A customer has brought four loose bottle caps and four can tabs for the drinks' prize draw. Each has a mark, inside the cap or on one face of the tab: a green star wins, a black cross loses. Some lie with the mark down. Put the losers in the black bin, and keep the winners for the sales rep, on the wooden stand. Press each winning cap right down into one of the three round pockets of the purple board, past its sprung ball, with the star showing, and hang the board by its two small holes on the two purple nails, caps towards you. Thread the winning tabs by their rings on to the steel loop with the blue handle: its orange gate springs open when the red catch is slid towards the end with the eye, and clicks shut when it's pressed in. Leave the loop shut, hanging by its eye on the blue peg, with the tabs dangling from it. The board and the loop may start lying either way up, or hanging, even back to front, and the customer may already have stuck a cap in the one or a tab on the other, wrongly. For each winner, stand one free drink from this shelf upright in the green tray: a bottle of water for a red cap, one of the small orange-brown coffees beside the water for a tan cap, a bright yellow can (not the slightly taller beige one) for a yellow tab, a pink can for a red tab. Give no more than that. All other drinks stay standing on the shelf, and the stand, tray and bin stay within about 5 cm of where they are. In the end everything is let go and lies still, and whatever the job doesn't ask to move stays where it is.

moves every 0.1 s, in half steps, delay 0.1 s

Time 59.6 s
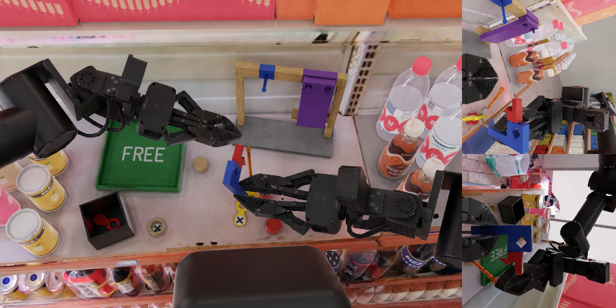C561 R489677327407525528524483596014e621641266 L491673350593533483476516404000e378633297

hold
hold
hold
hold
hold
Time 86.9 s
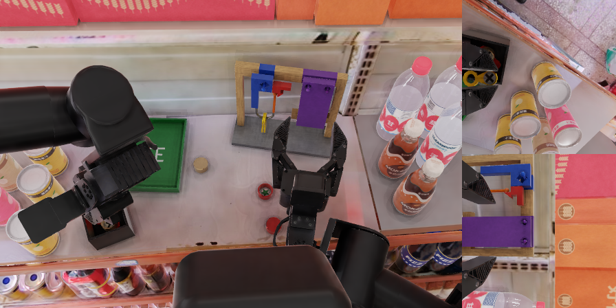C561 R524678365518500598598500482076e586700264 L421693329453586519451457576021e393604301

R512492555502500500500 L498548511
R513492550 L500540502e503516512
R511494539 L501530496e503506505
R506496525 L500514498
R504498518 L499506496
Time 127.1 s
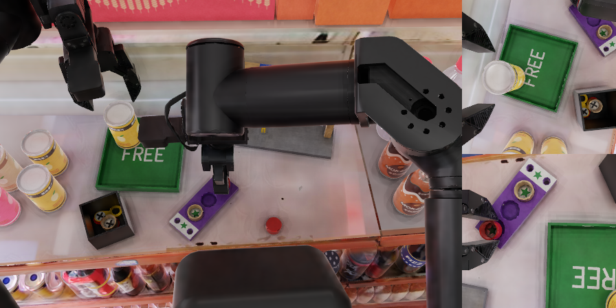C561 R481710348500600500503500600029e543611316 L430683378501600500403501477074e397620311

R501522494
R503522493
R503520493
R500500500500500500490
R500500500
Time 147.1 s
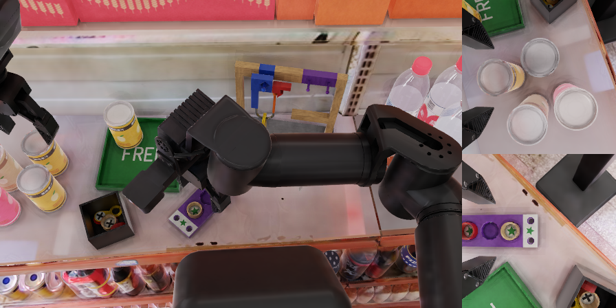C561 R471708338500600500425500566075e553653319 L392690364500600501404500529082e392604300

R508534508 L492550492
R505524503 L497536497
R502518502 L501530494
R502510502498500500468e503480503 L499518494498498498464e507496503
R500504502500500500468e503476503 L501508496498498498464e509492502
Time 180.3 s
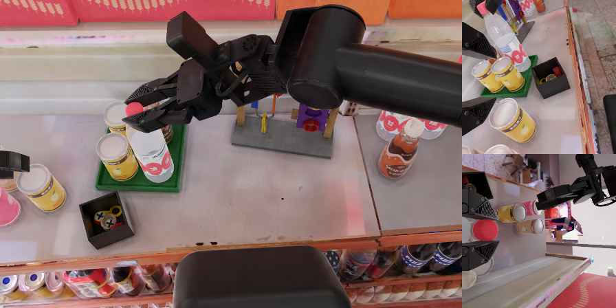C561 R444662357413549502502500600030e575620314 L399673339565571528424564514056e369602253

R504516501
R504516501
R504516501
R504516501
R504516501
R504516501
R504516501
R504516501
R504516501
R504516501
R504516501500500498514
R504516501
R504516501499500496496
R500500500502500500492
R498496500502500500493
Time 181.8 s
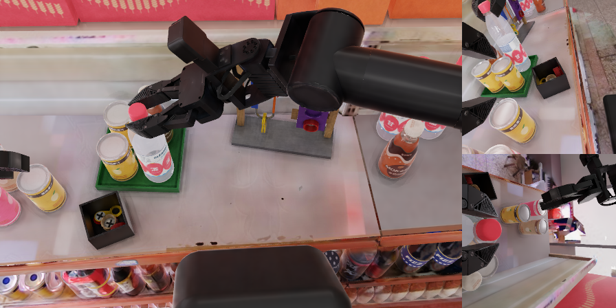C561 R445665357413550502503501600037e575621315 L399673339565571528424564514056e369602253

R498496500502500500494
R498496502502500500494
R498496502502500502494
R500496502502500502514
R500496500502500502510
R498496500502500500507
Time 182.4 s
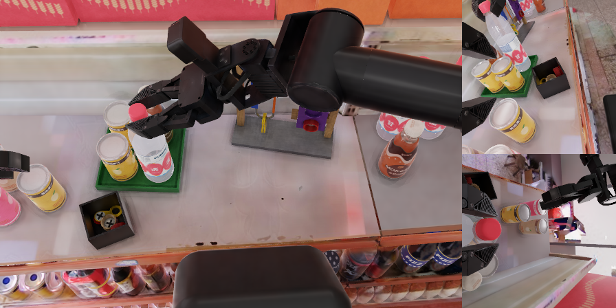C561 R445665357413550502503501600042e575621315 L399673339565571528424564514056e369602253

R498496500
R498496500
R498494502
R498494502
R516478500
R534464498
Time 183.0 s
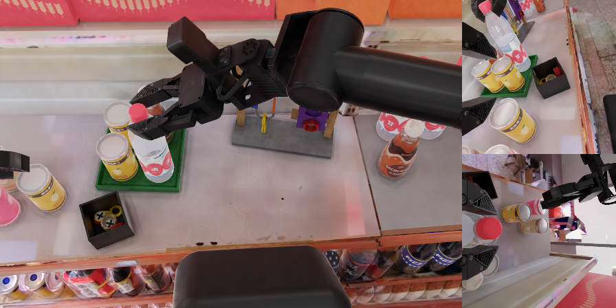C561 R445665357414551502503501600046e575620314 L399673339565571528424564514056e369602253

R546450502
R549446499
R537454500
R523466501
R510482498
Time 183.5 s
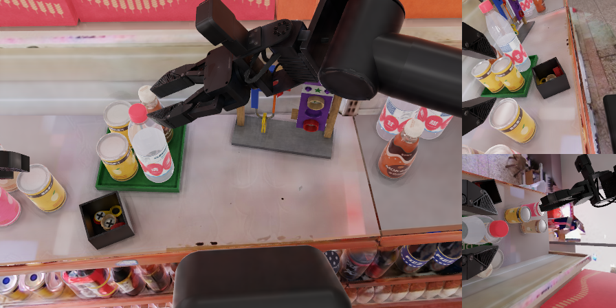C561 R456656357414551502503501600046e583616310 L399673339565571528424564514056e369602253

R502488500
R498492500
R498492500
R498492500
R498492498
R498494498
R498496498
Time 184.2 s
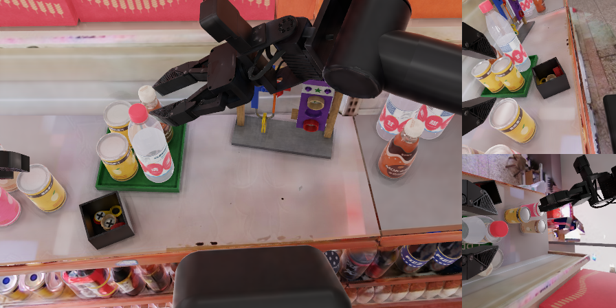C561 R457654357414550503503501600046e584616309 L399673339565571528424564514056e369602253

R498496500
R500496500
R500496500
R498496500
R498496500
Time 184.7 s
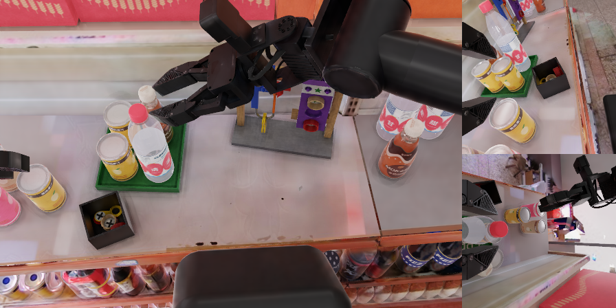C561 R457654357414550502503501600046e584616309 L399673339565571528424564514056e369602253

R500496500
R500496500
R498496500
R498496500
R500496500
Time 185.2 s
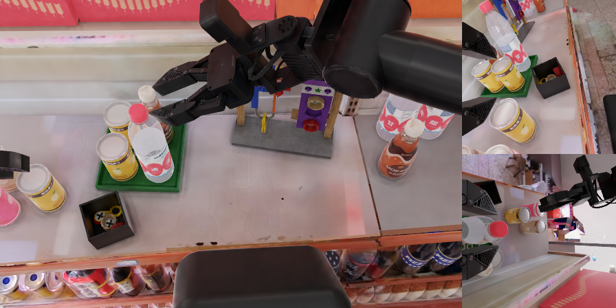C561 R457654357414550502503501600046e584616309 L399673339565571528424564514056e369602253

R500496500
R498496500
R498496500
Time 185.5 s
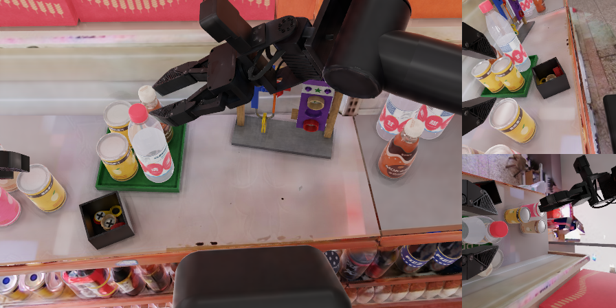C561 R457654357414550502503501600046e584616309 L399673339565571528424564514056e369602253

R500496500
R500496500
R498496500
R498496500
R500496500
R500496500
R498496500
R498496500
R500496500
R500496500
R498496500
R498496500
R500496500
R500496500
done
